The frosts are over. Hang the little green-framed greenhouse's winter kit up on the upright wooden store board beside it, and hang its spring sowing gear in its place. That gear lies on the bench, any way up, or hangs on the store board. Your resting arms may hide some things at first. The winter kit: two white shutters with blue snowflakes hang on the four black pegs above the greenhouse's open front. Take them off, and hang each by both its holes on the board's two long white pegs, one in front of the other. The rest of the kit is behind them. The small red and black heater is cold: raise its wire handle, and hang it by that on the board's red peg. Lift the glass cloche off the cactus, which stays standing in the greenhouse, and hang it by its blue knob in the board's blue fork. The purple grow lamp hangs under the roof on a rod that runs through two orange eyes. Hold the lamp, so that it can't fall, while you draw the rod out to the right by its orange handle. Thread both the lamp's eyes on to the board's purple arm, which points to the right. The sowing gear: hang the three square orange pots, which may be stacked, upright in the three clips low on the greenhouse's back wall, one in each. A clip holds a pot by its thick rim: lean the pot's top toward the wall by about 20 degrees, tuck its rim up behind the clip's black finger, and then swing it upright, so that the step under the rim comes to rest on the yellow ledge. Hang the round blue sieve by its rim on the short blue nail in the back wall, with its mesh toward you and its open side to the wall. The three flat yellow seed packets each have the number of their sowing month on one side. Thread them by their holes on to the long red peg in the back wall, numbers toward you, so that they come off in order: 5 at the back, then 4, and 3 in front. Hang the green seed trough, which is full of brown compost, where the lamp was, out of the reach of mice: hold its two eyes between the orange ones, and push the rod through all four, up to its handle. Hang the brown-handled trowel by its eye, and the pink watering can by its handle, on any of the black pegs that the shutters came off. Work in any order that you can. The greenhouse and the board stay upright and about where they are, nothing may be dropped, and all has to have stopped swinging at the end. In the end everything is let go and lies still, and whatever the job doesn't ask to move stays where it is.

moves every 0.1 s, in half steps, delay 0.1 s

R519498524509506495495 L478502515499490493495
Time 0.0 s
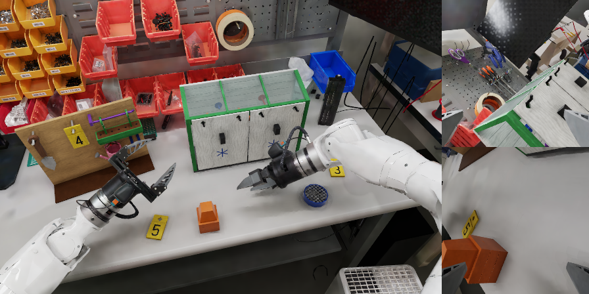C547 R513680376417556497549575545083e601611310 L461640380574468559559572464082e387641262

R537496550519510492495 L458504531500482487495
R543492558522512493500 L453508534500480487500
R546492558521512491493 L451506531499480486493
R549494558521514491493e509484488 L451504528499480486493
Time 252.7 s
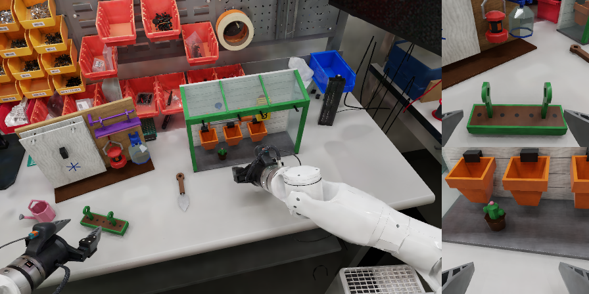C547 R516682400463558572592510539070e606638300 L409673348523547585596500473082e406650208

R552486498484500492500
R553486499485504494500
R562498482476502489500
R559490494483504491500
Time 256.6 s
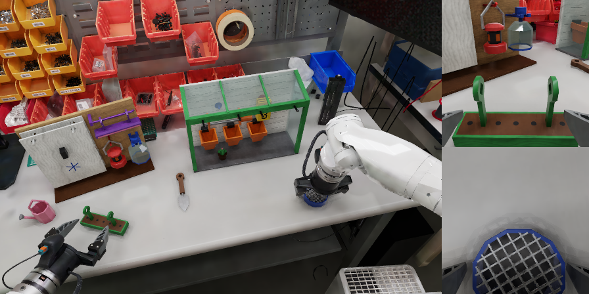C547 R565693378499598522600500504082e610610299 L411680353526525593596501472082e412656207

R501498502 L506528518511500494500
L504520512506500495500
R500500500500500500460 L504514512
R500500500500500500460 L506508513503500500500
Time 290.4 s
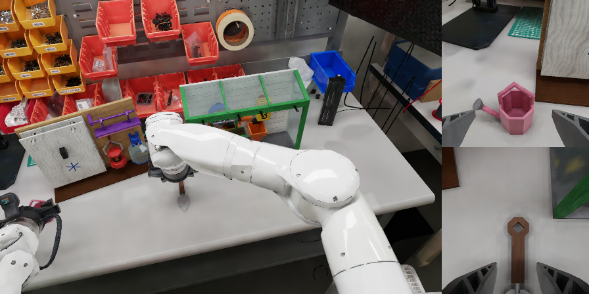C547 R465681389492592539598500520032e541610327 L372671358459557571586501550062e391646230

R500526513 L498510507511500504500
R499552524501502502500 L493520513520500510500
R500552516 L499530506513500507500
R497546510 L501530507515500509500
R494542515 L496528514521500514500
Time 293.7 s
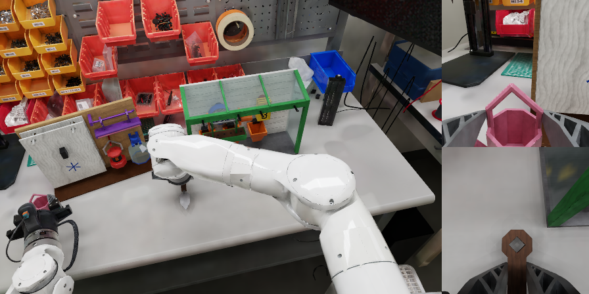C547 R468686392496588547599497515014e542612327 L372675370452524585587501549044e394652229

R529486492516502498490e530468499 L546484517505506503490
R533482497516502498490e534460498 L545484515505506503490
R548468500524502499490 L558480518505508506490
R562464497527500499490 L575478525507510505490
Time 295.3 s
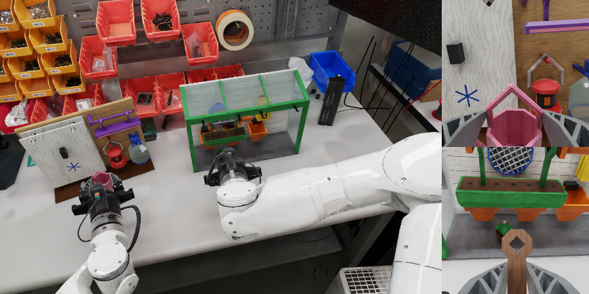C547 R505668392496550587599491510014e578594320 L415665381464514592593506535044e400664246

R545478508515498503490 L548486513
R544478511515498503490e537488476 L548484513502506499490
R552468515521494504490e548492467 L557482514
R570464518524496504490 L569478517500504500490
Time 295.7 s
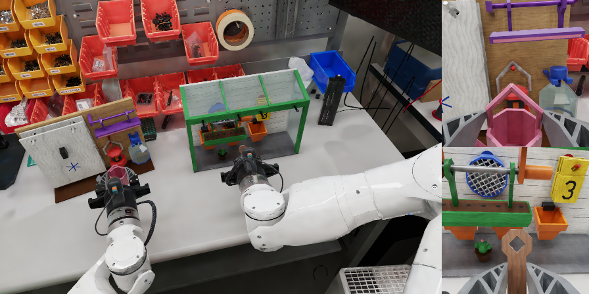C547 R515663394492538592599493512014e587593315 L425663384467514593594506533044e405669252

R548478513515498503490 L548484513
R546480513514498504490 L546484513500504500490
R550468519521496507490 L555482515e528512542
R569468522523498507490 L568476518500504500490
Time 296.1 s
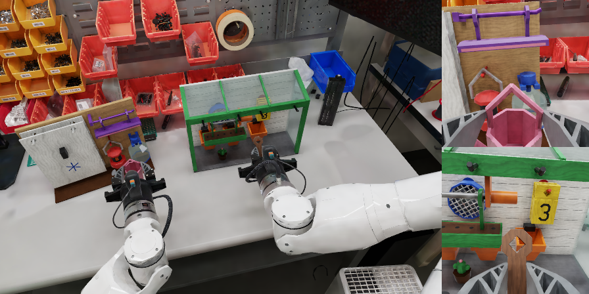C547 R525658397488525596599494514014e597594308 L436660386469514594595506530044e411673260

R547480514515498503490 L547486514
R546480517514498504490 L546488513499504498490
R553466525521494507490 L555484515
R572466530525498509490 L570478518498504497490
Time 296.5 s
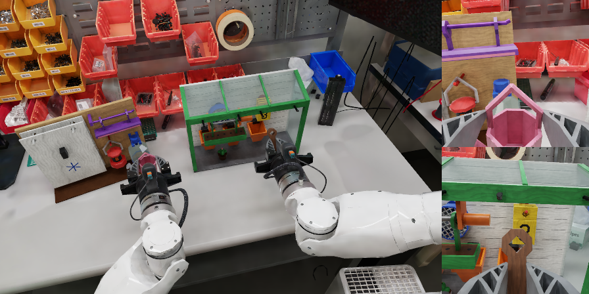C547 R534653400484512598599496516014e605597301 L447657389471515594596507528044e418675267

R552480520517500505490 L546486513
R547482521514498504490 L544484511499504498490e546512523
R551474526519494508490 L554484513497504500490e561514529
R572470533523498507490 L568476518498504497490
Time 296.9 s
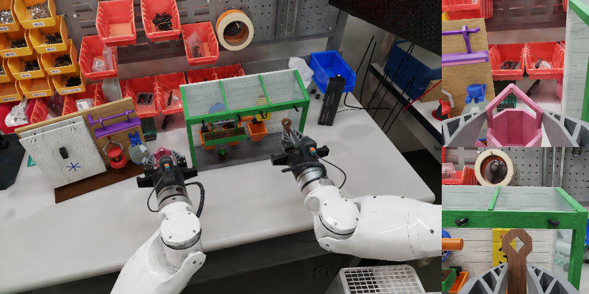C547 R544647405481498598598499519014e611601295 L458654391474518595596507526044e427678274

R549486523515500503490 L543482512
R520498510e510518490 L546482513498502497490
Re508514491 L556480517496502498490
L568476518498504497490
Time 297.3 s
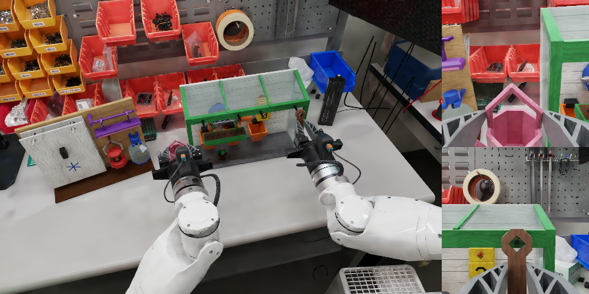C547 R552644408481489598598500519014e614605292 L468650393475520595597506524044e438679280

L544486511
L535488508498502497490e544500511
L533488510e546498510
L530486509498502497490
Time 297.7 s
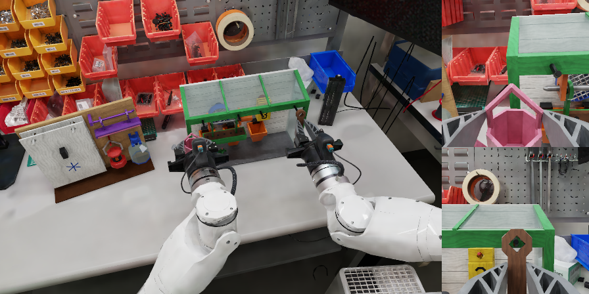C547 R552644408481489598598500519014e614606292 L478647396478523595597504522044e448678285

L522488508
L518488506
L515492506
L515494506
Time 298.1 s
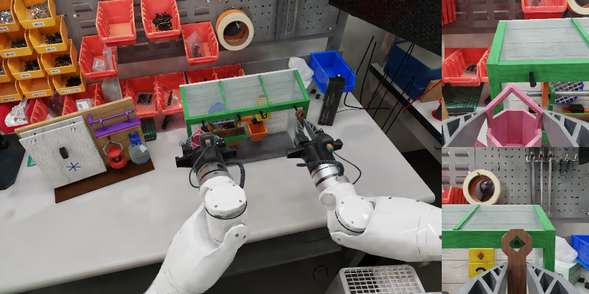C547 R552644408481489598598500519014e614606292 L482646397478524595598504521044e454677287

Re505510493 L514494504499500498490e526498500
Re505510493 L514492504e530498499
L511494504
L504498505
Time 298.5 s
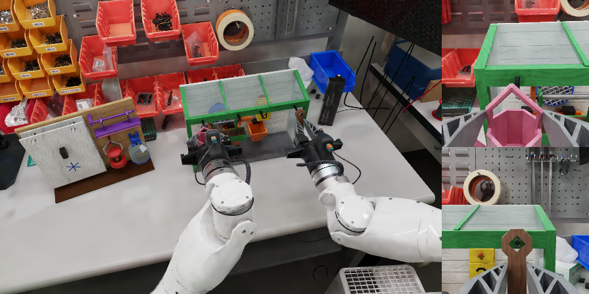C547 R552644408481489597598500519014e615607291 L486644397479525595598503521044e458677287

L500498503
L497496502
L497496502
L497496502
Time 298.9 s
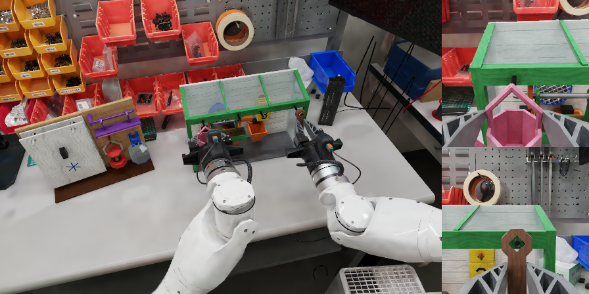C547 R552644408481488597598500519014e615607291 L486645397479525595598503521044e459676287

L497496502
hold
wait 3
R501502502 L498502504498500501490
R501504504 L499504508
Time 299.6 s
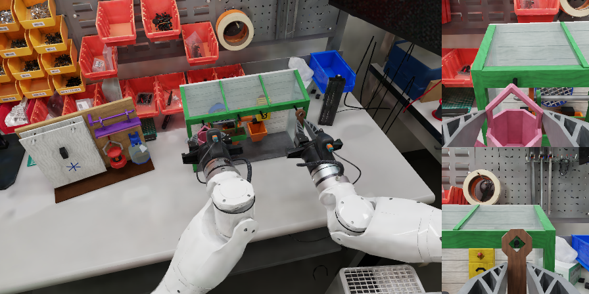C547 R552644408481489598598500519014e615607291 L486644398479525595598503521044e459676288

R501502507 L500504513
R497500510 L501502514
R496500511 L498502514
R496500508 L499504511
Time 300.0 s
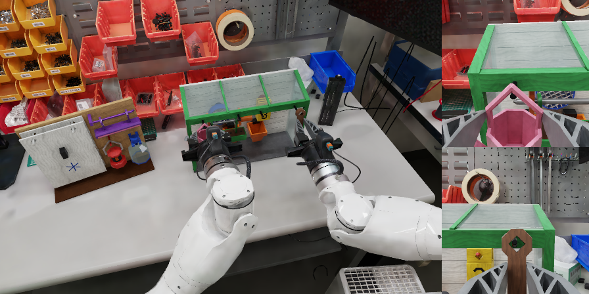C547 R552644410481489598598500519014e614607292 L486644400478525594598504521044e458675289

R497502505 L497504512
R498500504 L498504514
R498500504 L497504515
L498506514
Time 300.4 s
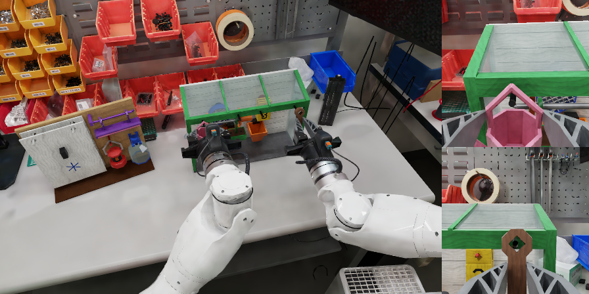C547 R552645411481489598598500519014e614607293 L485645403478525594598504521044e458675290

R497502502e503510498 L496506514
R498502501e503510498 L497504510
R502504503 L498502504
R502504506
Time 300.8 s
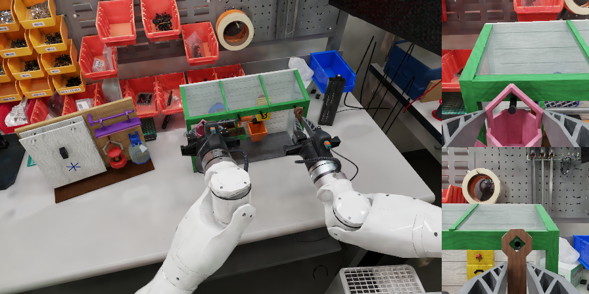C547 R551645411481488597598500519014e614608293 L484645405478525594598504521044e457674291

R499504508
R496504508
R495504509
R494506512
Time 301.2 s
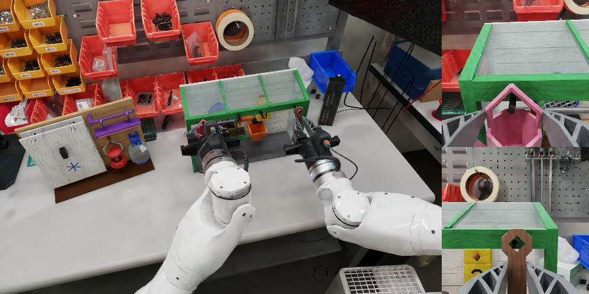C547 R552645413481488598598500519014e613608294 L485645405478525594598504521044e457674291

R496504514
R496502514503498500490
R496500514
R496502508
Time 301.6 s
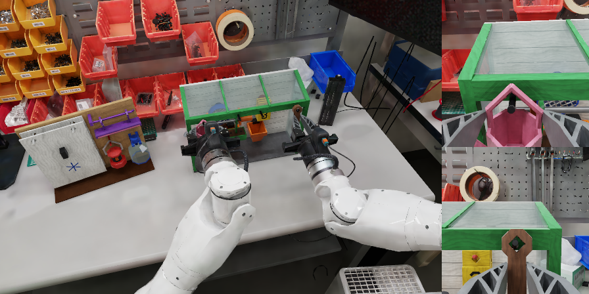C547 R551646415481487597598500520014e612608296 L485645405479525594598504521044e457674291

R498500504e501510502
Re502510499
hold
hold
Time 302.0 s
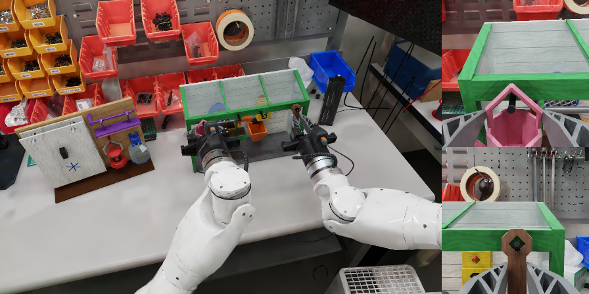C547 R551646416480487597598500520014e611609297 L485645405479525594598504521044e457674291

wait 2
R498500501507502502490 L500504500
R498502501514502504490 L498508501498500501490
R498506504515500503490 L500508500498500501514
R499506506514500502490 L500506500498500501514
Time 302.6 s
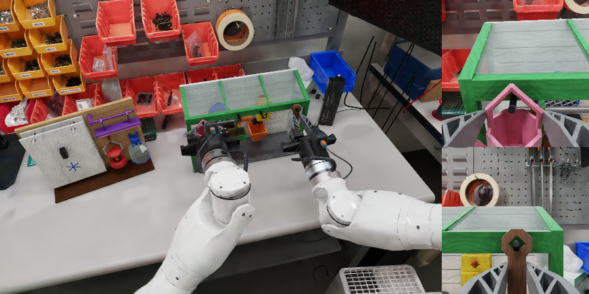C547 R551645416481480596598500519014e610611299 L484646405479525594598504521044e457674291

R498508504514500502490e493540513 L507500479498500501513
R498508504515500503490e495546509 L511494459
R500510503514500504490 L521484440
R500510503511502504490 L521482433
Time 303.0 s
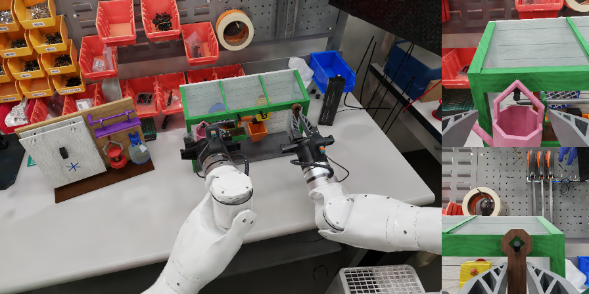C547 R550645417481469593598500520014e608617302 L485645400478526594597505522057e458675289

R497508502507500502490 L519486450
R496506501503500500514e503524495 L511494479
R498502501500500500514e507520489 L505498496
R504504499498500501511 L503500498
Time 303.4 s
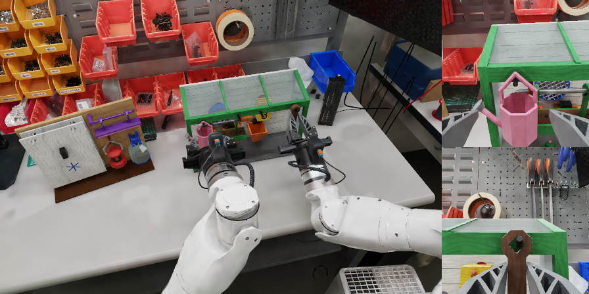C547 R550646417482465592598500520021e606621304 L487643393478526594598505521057e461677285

R504506499 Le509504493
hold
hold
hold
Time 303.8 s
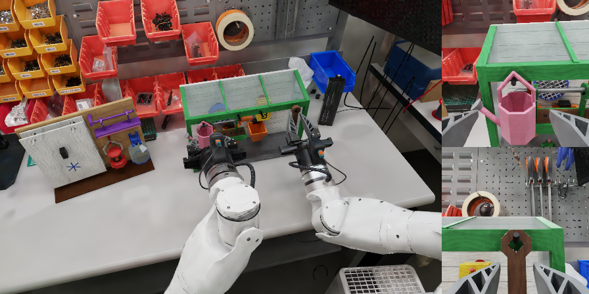C547 R550647417482465592598500519027e607622303 L487643392478526594598505521057e462678285

R504508479
R507516464
R508516471
R507514474e516522475
